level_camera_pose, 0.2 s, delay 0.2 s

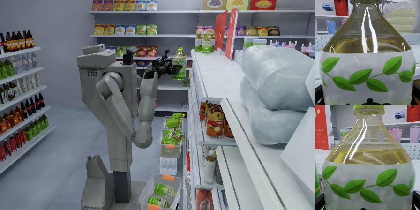R 142 311 1645, 89 -20 40, 41 1 -91, 87. L 170 321 1877, 89 -18 -42, -43 0 -90, 87. Base. Camera 385, 0 34 94, 100 0 0
R536578661589480540541501409087 L543580719589482458457500410087 B500500500

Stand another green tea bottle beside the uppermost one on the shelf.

R542567670588479542543500410068 L548569719588482457456500410068
